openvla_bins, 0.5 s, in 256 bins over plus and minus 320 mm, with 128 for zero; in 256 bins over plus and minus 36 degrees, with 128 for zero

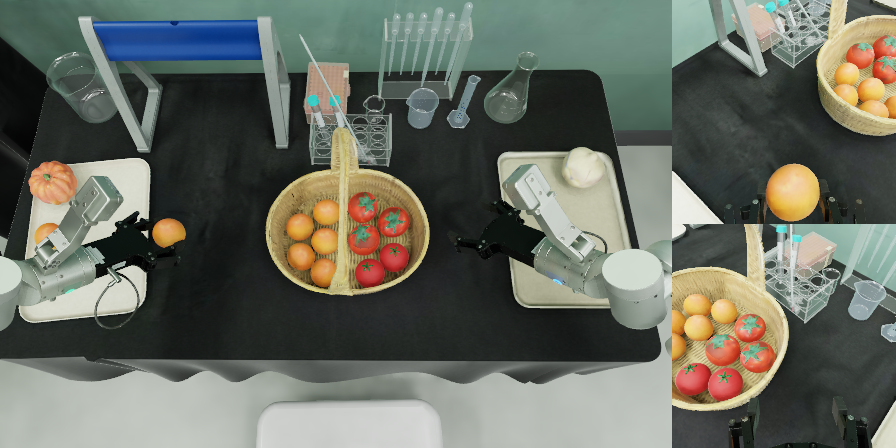R 213 -3 762, -52 -32 79, 72 -67 20, 69. L -270 18 770, 54 -26 80, 71 65 -26, 48. Camera 857, -2 -35 -93

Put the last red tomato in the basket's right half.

186 145 126 117 128 116 254 170 124 130 134 142 151 21
